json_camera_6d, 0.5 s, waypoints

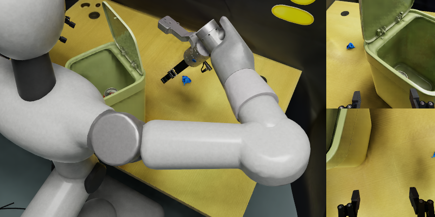R 31 -115 1024, -39 23 89, 68 -58 45, 70. L -322 -258 1047, 85 44 30, -21 80 -57, 68. Camera 1049, 0 -58 -82
{"right": {"position": [0.031, -0.115, 1.024], "rotation": [-0.618, -0.784, -0.069, 0.681, -0.577, 0.451], "gripper": 0.070}, "left": {"position": [-0.322, -0.258, 1.047], "rotation": [0.486, -0.417, -0.768, -0.211, 0.797, -0.566], "gripper": 0.068}}

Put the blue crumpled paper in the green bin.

{"right": {"position": [0.083, -0.125, 1.214], "rotation": [-0.318, -0.945, 0.072, 0.923, -0.292, 0.251], "gripper": 0.071}, "left": {"position": [-0.322, -0.257, 1.047], "rotation": [0.486, -0.417, -0.768, -0.211, 0.797, -0.566], "gripper": 0.071}}
